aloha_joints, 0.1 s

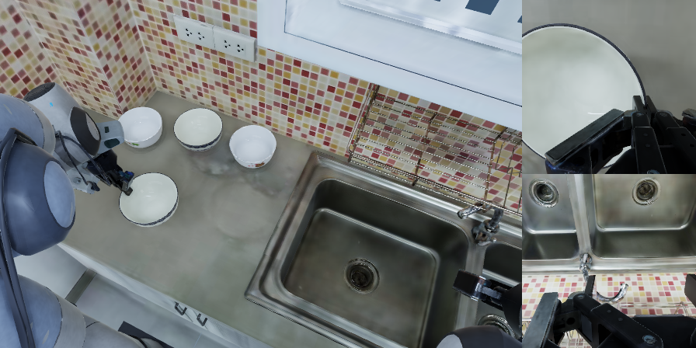R joints -3 -62 -7 -160 -4 125 -6, 347 -303 379, 44 0 -90, 0 100 0, 88. L joints 0 2 40 -142 -17 134 51, 350 498 109, 0 -24 -97, -3 97 -24, 5. Camera 65 -30 962, 48 22 -85, 42 -91 0
[-0.003, 0.037, 0.695, -2.478, -0.304, 2.330, 0.893, 0.06, -0.044, -1.076, -0.131, -2.790, -0.070, 2.186, -0.099, 1.00]

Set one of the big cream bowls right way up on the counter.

[0.035, 0.095, 0.707, -2.499, -0.365, 2.373, 1.032, 0.00, -0.044, -1.076, -0.131, -2.790, -0.070, 2.186, -0.099, 1.00]
